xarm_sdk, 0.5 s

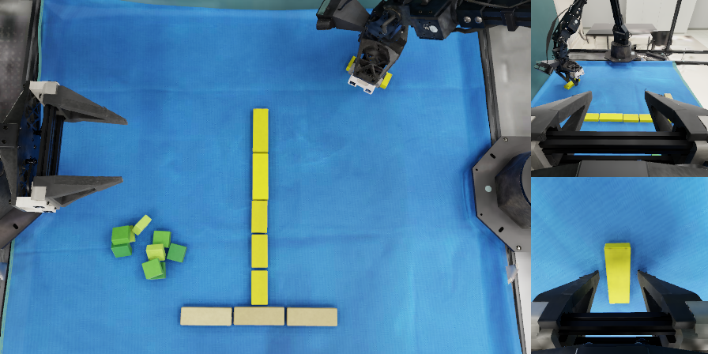R 240 -205 13, 0 0 -100, 89 -46 0, 47. L 0 181 278, 0 -99 -10, -100 -1 1, 67. Camera -158 8 801, 23 -2 -97, 0 -100 2
right.set_servo_cartesian([239.5, -204.9, 13.0, 179.8, 0.1, 62.5])
right.set_gripper_position(597)
left.set_servo_cartesian([0.0, 181.1, 277.8, 174.2, -84.1, -84.0])
left.set_gripper_position(849)

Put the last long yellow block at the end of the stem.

right.set_servo_cartesian([239.0, -205.5, 12.4, 179.8, 0.2, 62.5])
right.set_gripper_position(175)
left.set_servo_cartesian([-0.1, 181.1, 277.8, 173.2, -84.2, -83.0])
left.set_gripper_position(850)
